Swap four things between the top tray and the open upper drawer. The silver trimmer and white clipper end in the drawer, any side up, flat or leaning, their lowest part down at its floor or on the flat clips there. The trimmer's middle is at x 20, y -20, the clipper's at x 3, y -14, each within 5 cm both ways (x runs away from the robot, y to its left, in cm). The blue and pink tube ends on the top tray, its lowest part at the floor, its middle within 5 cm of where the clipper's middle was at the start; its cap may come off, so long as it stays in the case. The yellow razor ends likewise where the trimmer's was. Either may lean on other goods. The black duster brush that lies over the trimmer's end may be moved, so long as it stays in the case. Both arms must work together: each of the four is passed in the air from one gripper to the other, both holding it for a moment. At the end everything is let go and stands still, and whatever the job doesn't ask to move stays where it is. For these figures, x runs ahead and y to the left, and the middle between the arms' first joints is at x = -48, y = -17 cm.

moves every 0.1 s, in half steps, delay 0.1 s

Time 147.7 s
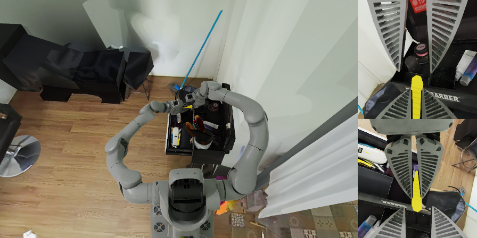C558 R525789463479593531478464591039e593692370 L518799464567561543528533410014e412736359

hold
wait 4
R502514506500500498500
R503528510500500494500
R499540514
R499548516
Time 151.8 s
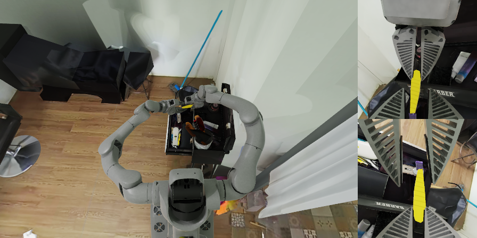C558 R526798467482592536484462591016e591697372 L512791460568560543527534410037e405733355

R581510492515548511500 L494506498
R585520491514552509500 L494506498
R589536485508552504500 L494506500
R589550479504550502500e524566493 L496506500
R581556478502548500500e514574501 L496502500
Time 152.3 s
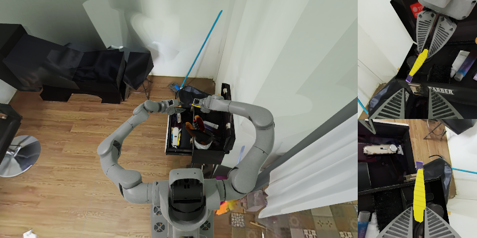C558 R546800466494585553526450583016e603701367 L511791459567561543527534410037e404733354

R582568472498548500500
R573568476498546500500
R567566482500544500500
R557572483500544500500
R547576485500544500500
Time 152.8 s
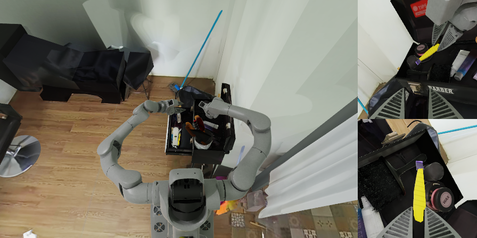C558 R564813462516584552558449564016e603716367 L510791459567561543527534410037e404733354

R525570489502530500500
R506560494502518500500
R496546496500508502500
R494534498
R496518500500500502516
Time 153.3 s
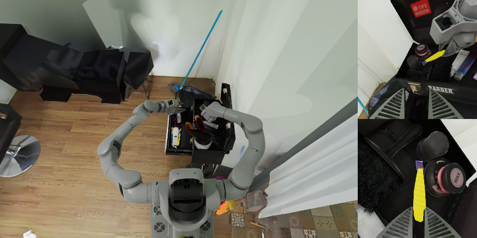C558 R570827461526583549569448551016e598726369 L510791460567561543527534410037e404733354

R496510498500500500516
R498506500500500500511
R498506500
R498504498
R498504498
